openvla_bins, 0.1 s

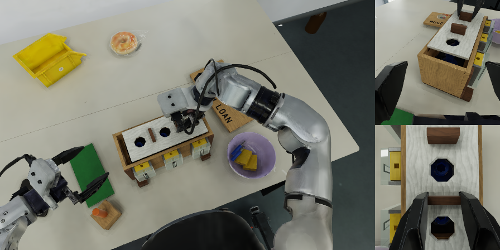R -26 -3 598, -50 54 68, -39 -84 38, 32. L -208 82 530, 66 -52 54, 73 62 -29, 82. Camera 688, 0 -42 -91

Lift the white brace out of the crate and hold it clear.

128 127 126 128 128 128 0 128 128 128 128 128 128 254
